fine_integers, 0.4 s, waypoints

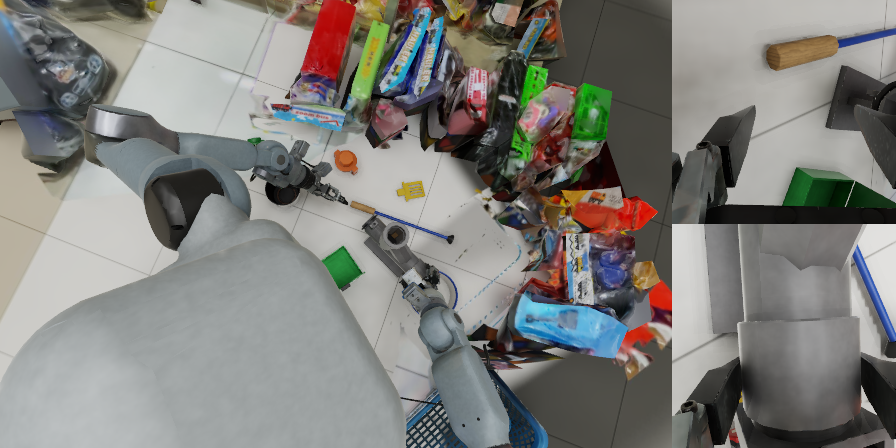R 346 -75 94, 28 38 -88, 91 19 38, 68. L 249 246 89, 42 -52 -75, 40 -63 66, 65. Camera 109 29 1191, 8 14 -99, 86 -51 0
34635,-7514,9432,-18390,-24257,-7681,6804,24943,24559,8948,23371,7140,3502,6477

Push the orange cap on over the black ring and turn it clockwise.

34633,-7515,9431,-18365,-24263,-7656,2620,24938,27379,10187,25258,1599,4597,6574
